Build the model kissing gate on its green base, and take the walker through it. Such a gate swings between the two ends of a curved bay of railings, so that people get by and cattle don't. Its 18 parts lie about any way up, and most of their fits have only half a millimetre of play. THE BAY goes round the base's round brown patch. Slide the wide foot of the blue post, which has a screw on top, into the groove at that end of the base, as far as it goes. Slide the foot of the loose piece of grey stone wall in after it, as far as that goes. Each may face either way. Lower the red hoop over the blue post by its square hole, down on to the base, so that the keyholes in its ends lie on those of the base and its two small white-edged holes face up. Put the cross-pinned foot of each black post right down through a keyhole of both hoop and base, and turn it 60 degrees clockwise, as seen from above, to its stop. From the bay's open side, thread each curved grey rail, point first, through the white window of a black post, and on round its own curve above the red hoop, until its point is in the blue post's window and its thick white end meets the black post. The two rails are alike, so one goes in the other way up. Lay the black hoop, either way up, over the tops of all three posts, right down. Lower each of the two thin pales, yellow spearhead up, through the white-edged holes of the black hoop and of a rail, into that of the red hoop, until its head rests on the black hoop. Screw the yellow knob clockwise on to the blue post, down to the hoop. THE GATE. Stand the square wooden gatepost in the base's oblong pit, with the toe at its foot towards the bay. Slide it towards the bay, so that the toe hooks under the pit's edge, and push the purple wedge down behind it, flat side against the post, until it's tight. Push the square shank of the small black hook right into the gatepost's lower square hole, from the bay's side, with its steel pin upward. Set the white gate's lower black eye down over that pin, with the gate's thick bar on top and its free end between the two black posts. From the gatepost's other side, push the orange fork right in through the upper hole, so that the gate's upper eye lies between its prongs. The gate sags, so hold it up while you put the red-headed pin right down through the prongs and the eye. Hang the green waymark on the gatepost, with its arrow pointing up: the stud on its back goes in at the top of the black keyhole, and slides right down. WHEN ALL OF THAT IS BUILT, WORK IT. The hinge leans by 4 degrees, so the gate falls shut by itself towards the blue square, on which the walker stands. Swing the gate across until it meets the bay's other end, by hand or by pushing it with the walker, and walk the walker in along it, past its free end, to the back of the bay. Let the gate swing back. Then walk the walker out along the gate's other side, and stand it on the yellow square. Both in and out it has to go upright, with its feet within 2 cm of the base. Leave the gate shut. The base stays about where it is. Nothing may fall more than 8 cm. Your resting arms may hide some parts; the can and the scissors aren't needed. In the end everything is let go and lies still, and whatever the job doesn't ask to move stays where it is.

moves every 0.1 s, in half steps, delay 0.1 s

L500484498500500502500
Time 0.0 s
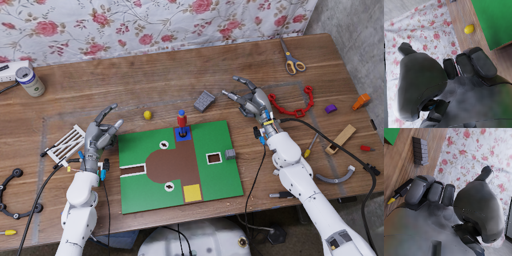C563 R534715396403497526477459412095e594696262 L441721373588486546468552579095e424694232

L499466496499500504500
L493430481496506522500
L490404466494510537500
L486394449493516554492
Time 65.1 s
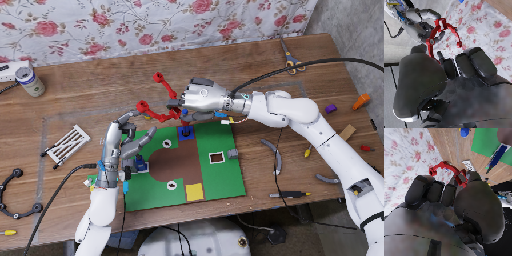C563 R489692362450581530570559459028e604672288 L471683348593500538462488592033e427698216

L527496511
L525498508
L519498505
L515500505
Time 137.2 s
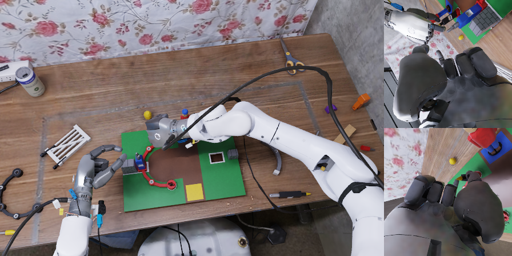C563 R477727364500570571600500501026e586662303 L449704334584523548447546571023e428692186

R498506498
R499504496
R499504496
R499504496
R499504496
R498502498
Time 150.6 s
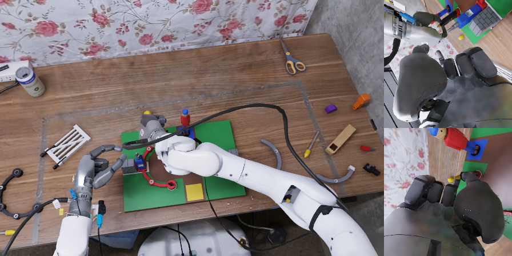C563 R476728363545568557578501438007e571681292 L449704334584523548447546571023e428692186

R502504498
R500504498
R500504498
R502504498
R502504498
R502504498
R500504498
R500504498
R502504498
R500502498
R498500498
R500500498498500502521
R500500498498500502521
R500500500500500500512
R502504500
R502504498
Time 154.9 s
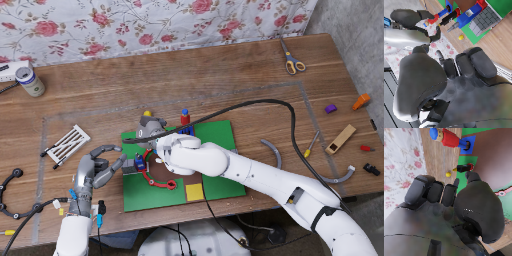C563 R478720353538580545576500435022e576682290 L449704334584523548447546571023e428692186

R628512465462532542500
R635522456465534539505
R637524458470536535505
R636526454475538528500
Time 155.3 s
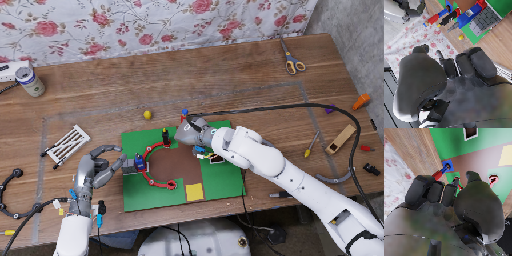C563 R502722346518597515560501420025e600686274 L449704334584523548447546571023e428692186

R639530454480540523500
R634530450485536520500
R638534450487536514500
R638534450490534509500
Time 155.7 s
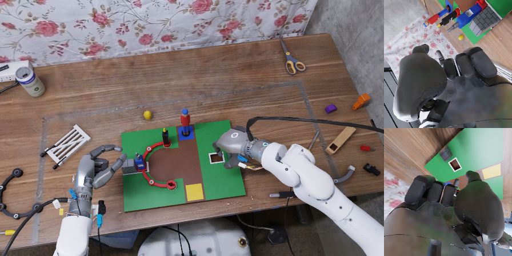C563 R528726337502600499536499407026e619683249 L449704334584523548447546571023e428692186

R638536448493532505500
R637538448498528502500
R635538448500526500500
R622538450501522496500
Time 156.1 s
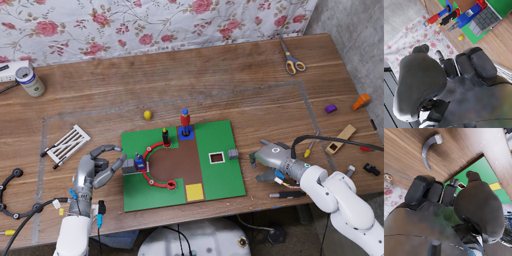C563 R555732329497600497516498401026e627675224 L449704334584523548447546571023e428692186

R611538456501516494500
R585536466501510496500e502466440
R569536473501508496500
R542530481
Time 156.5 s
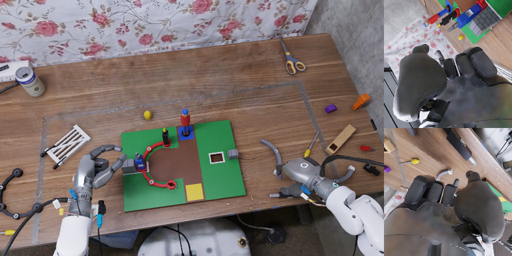C563 R574739322499600500506500400026e628669208 L449704334584523548447546571023e428692186

R522526488
R507512495
R501506496
R499504496
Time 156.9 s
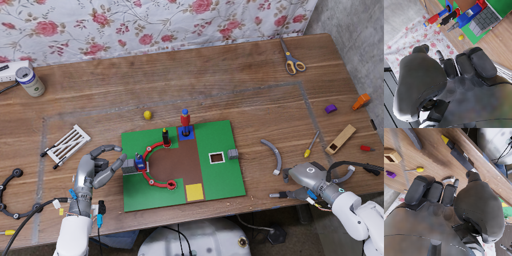C563 R578742320500600500504500400026e628668205 L449704334584523548447546571023e428692186

R499504496
R497502495
R499502496
R498502498
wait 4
R499504492502500500500
R499508482
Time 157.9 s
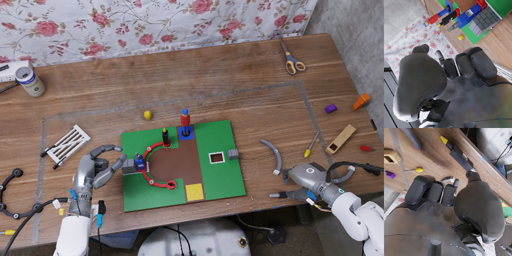C563 R578743320500600500505500400026e628668205 L449704334584523548447546571023e428692186

R499520480502502500500
R498528486
R500538490
R501542494
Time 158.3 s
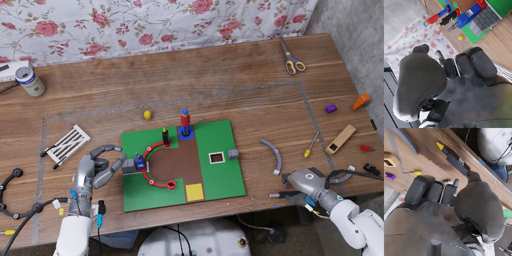C563 R578747317500600502504502400026e626668202 L449704334584523548447546571023e428692186

R500536500
R498530500
R500524502
R500520502
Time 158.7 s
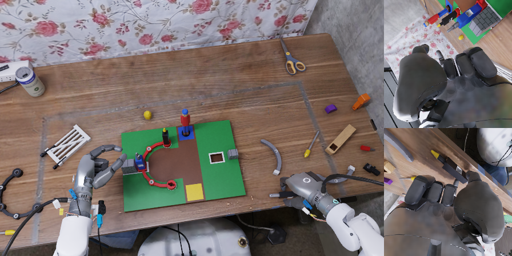C563 R578754316500600501504501400026e625670203 L449704334584523548447546571023e428692186

R500510502
hold
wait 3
R499502504
R499502504500500500472
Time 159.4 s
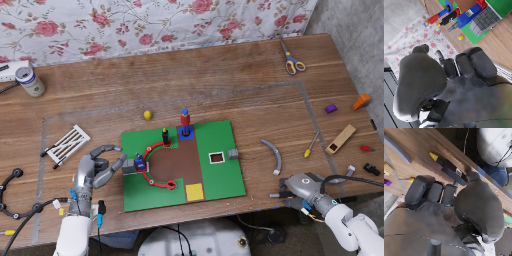C563 R578755317500600501504501400026e625670203 L449704334584523548447546571023e428692186

R500502502500500500472
R502502500500500500486
R502502500500500498486
R502502500500500498486
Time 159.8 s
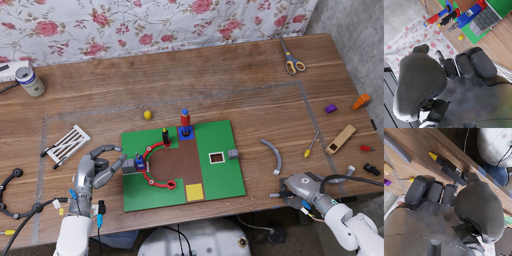C563 R578755317500600502504502400016e625671204 L449704334584523548447546571023e428692186

hold
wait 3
R500486498
R500472498
R497446504500500502490
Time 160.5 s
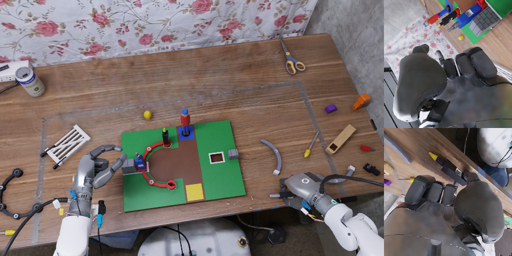C563 R578755316501600501504501400016e625670203 L449704334584523548447546571023e428692186

R496426510501502504490
R491394517497502508490
R483372519492504513490
R474352532491504517490 L504488501503502509500
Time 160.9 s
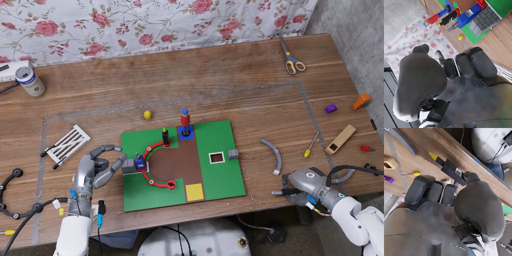C563 R576740316495600495502495400016e627667203 L449704334584523548447546571023e428692186

R470350535486504520490 L506476501505504517500
R465348541486504522490 L517462505516510539500
R460350544484506524490 L525456508523516557500
R454354547481506527490 L539452509524524561500
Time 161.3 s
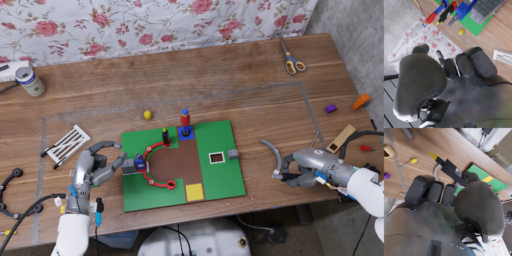C563 R569713320479596480500479402016e631667214 L450699335580537547442528576023e423689187

R449358550481506529490 L543454509524526563500
R447362552477508531490 L545454512524526565506
R440366553474510532490 L547454512522524564506
R434374554472510536490 L549452512521520566506
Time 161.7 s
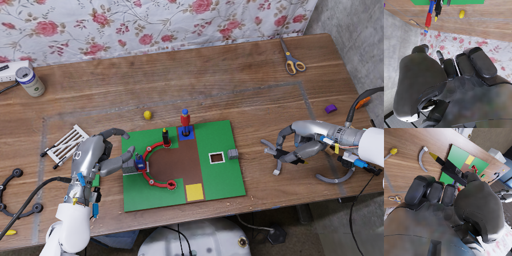C563 R558686328457582463502460408016e634664237 L457690337563564543452488587026e410682194

R430380553467510539490 L549454512521518566500
R423388558464510543490 L551456513526514565500
R418394563462512546490 L547458512528508565500
R412406564458512548490 L547466508530504562500
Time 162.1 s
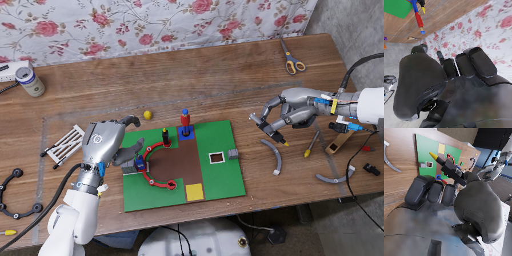C563 R543663338432553449511438422016e632657260 L464681340530580552476454585030e399674205

R404414563455512551490 L545470508535504559500
R401428560455510553490e410556599 L544482505535504557500
R399438558455510553490 L537486506535502555500
R401454558453512553490 L531492509540504553500
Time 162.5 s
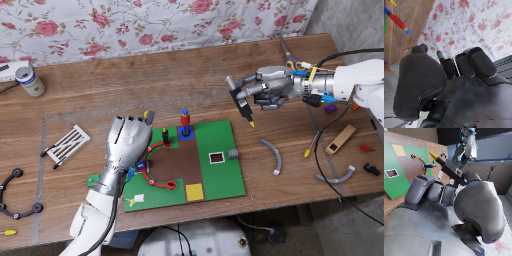C563 R527650349417512446527424441016e620662279 L471674342499571570500430571030e397671214

R401462556452512555490 L527494511542506554500
R407476557452512557490e380570514 L522498512542506554500
R411486558454512557490e396560491 L520494514544508552500
R414520563451514553490 L515496517544512554500
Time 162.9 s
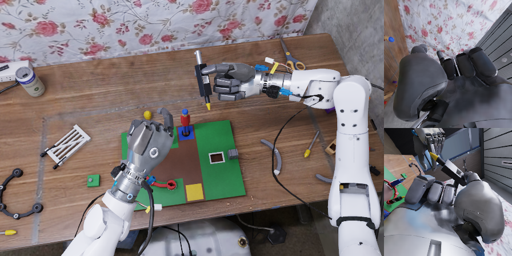C563 R504642362419456460557424468016e591680287 L477669344477534591538417540030e398675218

R410534554448512554490 L511496520544514554500
R425544548456512547490e418546456 L506492523544514554500
R438552540461510540490e440532457 L504492527542516554500
R453558527471506528490 L501490529535516544500
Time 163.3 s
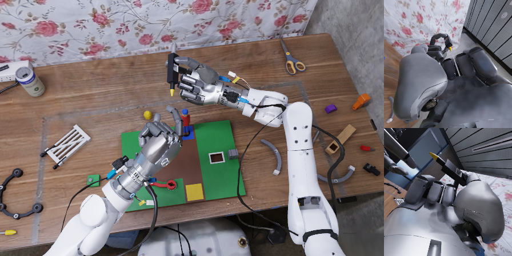C563 R488649374439422487579441484016e571690281 L481667347483493598572431507030e398674223

R461554514480502521490 L497488532530514538500
R484538511490504512490 L497490528518508523500
R491528505495502505490 L493492527508502512500
R498510502 L500496512
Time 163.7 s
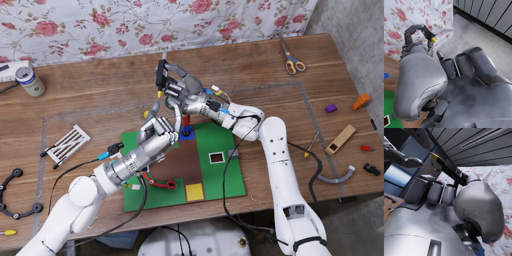C563 R481659377449414498586449489016e565693277 L481665352495473596586450490030e398673229

L499500506
R502496500
R502496500
R502496502
R502496502
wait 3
L497498506
L494498513502498500500
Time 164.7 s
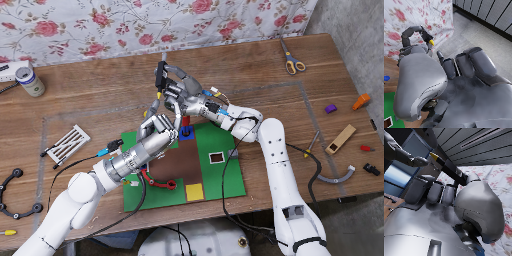C563 R481660377449414498586450489016e565693277 L481664354496472596587451489030e399673231

L494494525
L497492532
L496488534
L495488532
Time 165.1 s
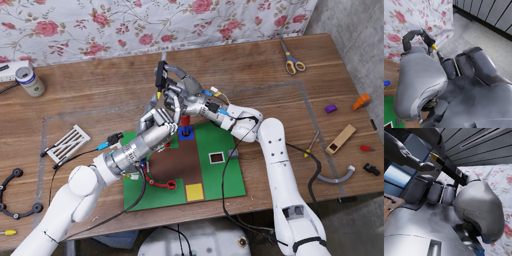C563 R481660377449414498586450489016e565693277 L480663358496471596587451489030e400674234

L495490528
L498492526
L499494520
L497496516
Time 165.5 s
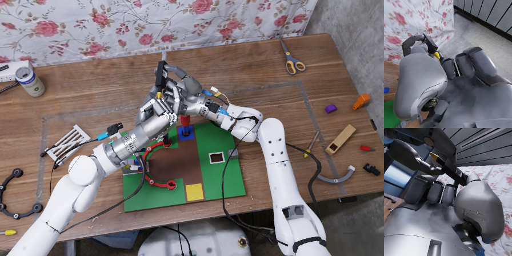C563 R481660377449414498586450489016e565693277 L480662364495471596587451489030e402675238

L496498510
L497500504
hold
hold
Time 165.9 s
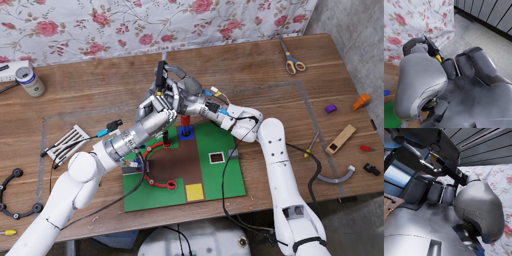C563 R481660377449414498586450489016e565693277 L480661365495471596587451490030e402675239

hold
L500500500500500498469
L500500500500500498469
L500500500500500500488
L500500498500500500488
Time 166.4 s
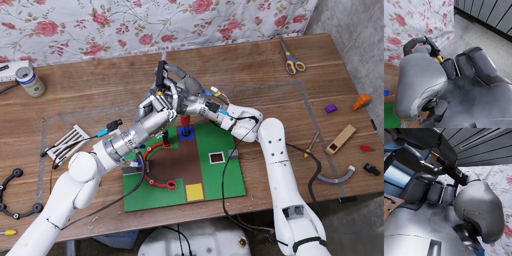C563 R481659377450414498586450489016e565693277 L480661366495471596587451490016e403675239

L500500498500500500488
L502500498
L500500500
hold
hold
R500500500500500500517
R500500500500500500517
R500500500500500500512
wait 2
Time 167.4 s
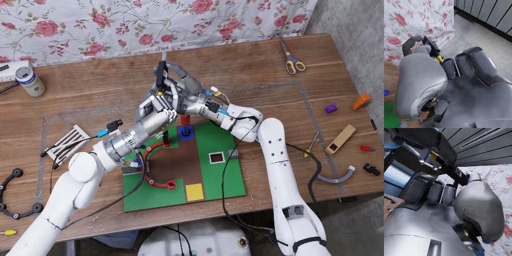C563 R481659377450414498586450489027e565693277 L480661365495471596587451490016e403675239

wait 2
R506512499
R514526500
R522544502
R524552500
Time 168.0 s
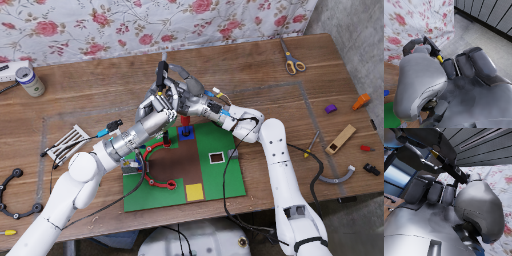C563 R483662377450413498586451488027e566693277 L480661365495471596587451490016e403675239

R518542499
R511530498
R503514496
R498508498
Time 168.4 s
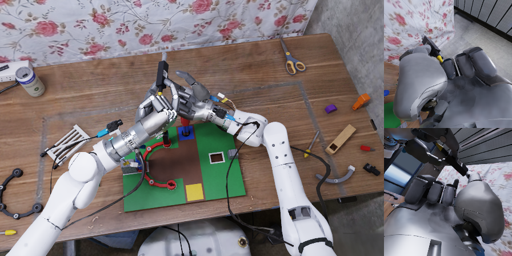C563 R487668377450413498586451489027e569694276 L480661365495471596587451490016e403675239

R498504498
R498504500
R498504500
R498504498
hold
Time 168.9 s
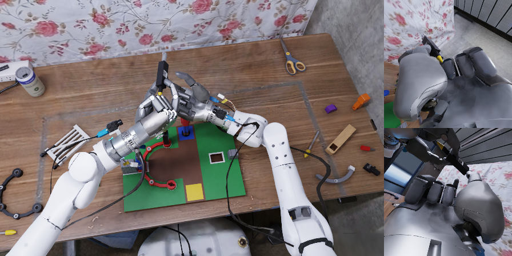C563 R487669377450414498586450489027e569694276 L480661365495471596587451490016e402675239

hold
R505494495503500496500 L501490494494498497490
R510488489507498493500 L502482490487494496490
R529512474521494481500 L505500468470486487490
R543542463532494469500 L508526451453480480490
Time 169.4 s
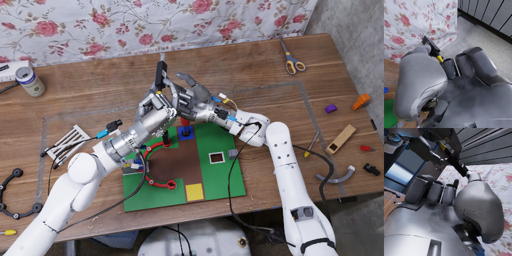C563 R488669375446416493584447488027e573694276 L479661365489480597585447498016e400673237

R553572452537492462500 L517552436445480479490
R555588438541488460500 L518558432445478479490
R557602437541488458500 L516564432443476478490
R555602436541490458500 L515568434443476476490
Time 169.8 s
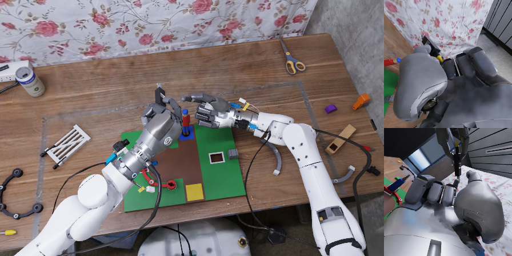C563 R500683365427439469568432474027e589691274 L479673354472524593572441537016e396670229

R551598440537490462500 L513570435443476476490
R548592441535490463500 L513574437443476476490
R541580450532492469500 L510574441445476477490
R536568455527492472500 L508578442443476476490
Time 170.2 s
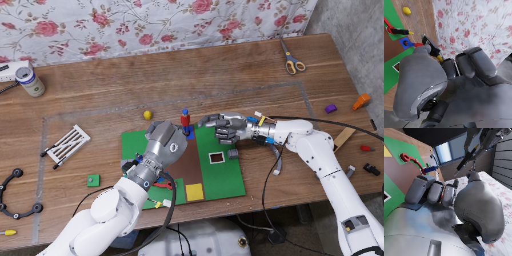C563 R511702354417472451550425458027e602689268 L480690341464566566552455573016e399674227

R529554462520492479500 L507582446443476476490
R523542471517494483500 L504582450445474477490
R513530482512498488500 L503580460452478482490
R508518487507498493500 L504578464460482485490
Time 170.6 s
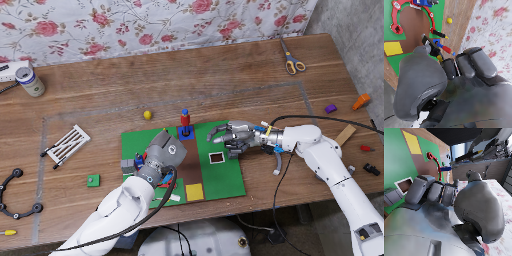C563 R516712348417491445542425449027e608687264 L481705331468589532533479592016e404680229

R503508492 L502568474471486489490
L501562482479490490490
L502546490487494494490
L501530496494498499490
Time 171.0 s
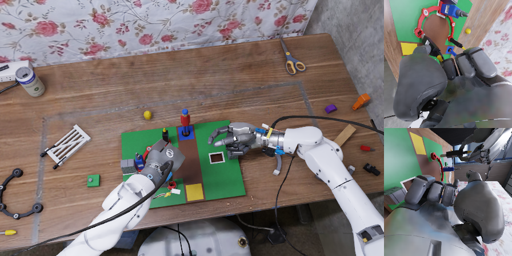C563 R517714347417496444540425447027e609687263 L482720325475596507522499598016e408684228

L502514498
L502506498
hold
hold
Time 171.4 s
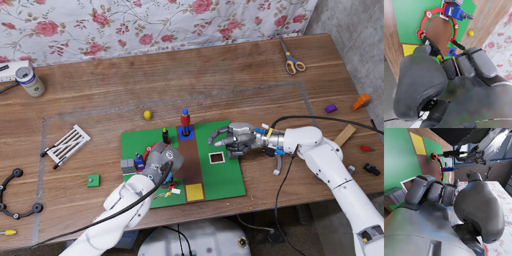C563 R517714347417496444540425447027e609687263 L482722325475597505521500598016e409685228

hold
L502504498
L502506498502500498490
L504510499
L503514496504500499490
L500512498
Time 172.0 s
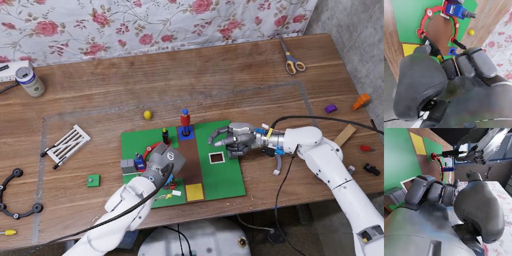C563 R517714347417496444540425447027e609687263 L483723325476597507521498598016e409685226

L501512496
L500504500
hold
hold
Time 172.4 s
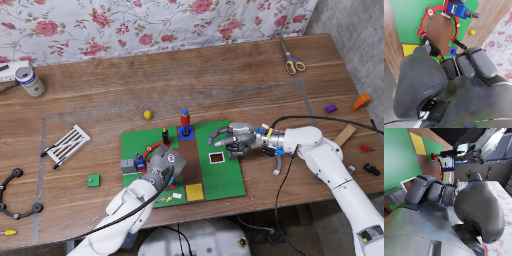C563 R517714347417496444540425447027e609687263 L483725324476597508522497598016e409686225

hold
L498500500502500502490
L496500501503500505490
hold
hold
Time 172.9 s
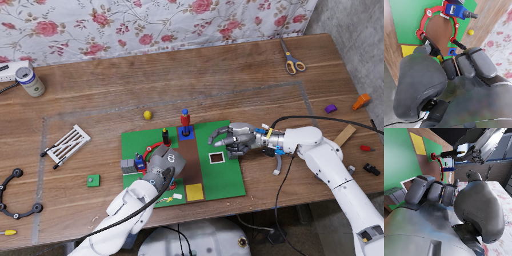C563 R517714347417496444540425447027e609687263 L482725325474596509521496598016e409686225

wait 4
L498502498
L501506496498502500490
L500510498
L498512502
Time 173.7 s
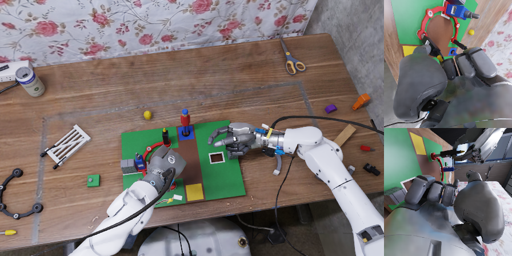C563 R517714347417496444540425447027e609687263 L482726324474596509522497598016e409686225

L498514502
L500516500
L500516498
L500514498
